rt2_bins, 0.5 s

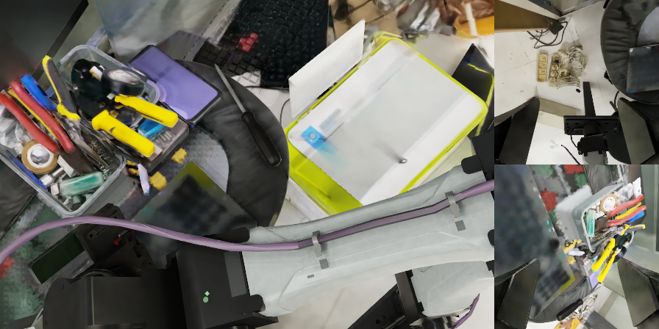R 271 -23 568, 68 30 -66, 72 -13 68, 87. L 276 361 702, 46 1 -89, 1 -100 0, 87. Camera 36 -37 1215, 31 -26 -92, -64 -77 0

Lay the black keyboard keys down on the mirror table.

0 156 88 150 135 143 90 0 128 128 128 128 128 128 0
